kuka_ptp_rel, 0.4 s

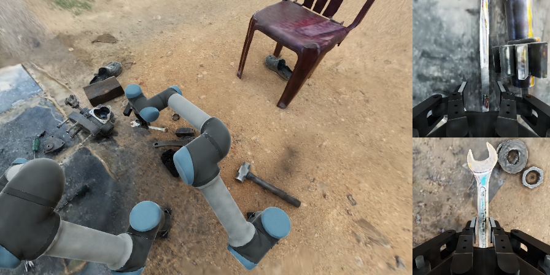R joints -138 -38 54 -106 -90 -39, 514 383 81, 0 0 -100, 99 -16 0, 17. L joints -103 -64 101 -128 -90 24, 9 873 73, 0 0 -100, 79 -61 0, 40. Camera -122 32 1072, 50 0 -87, 4 -100 2

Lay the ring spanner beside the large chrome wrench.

R: GRIP(0.0)
L: PTP_REL {A1 0.00, A2 0.28, A3 0.17, A4 -0.45, A5 0.00, A6 0.00}
